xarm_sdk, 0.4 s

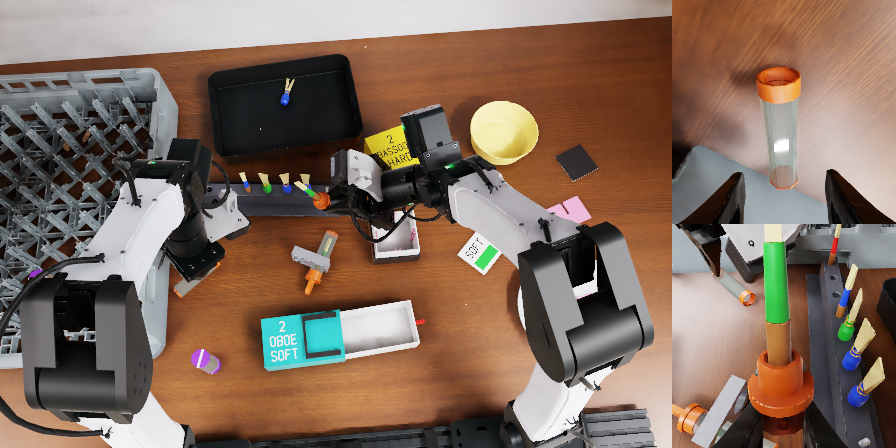R 360 0 128, 7 88 -47, 100 -7 2, 20. L 301 228 62, -10 14 -99, -79 -62 0, 39. Camera 21 11 915, 36 -2 -93, -8 -100 -1
right.set_servo_cartesian([359.5, 0.0, 127.6, 178.1, -61.7, 87.7])
right.set_gripper_position(179)
left.set_servo_cartesian([300.8, 227.6, 61.7, -179.9, 9.8, -51.9])
left.set_gripper_position(353)

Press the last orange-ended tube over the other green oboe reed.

right.set_servo_cartesian([359.6, 0.0, 127.5, 178.0, -61.7, 87.9])
right.set_gripper_position(144)
left.set_servo_cartesian([301.4, 227.8, 56.1, -179.8, 9.7, -51.6])
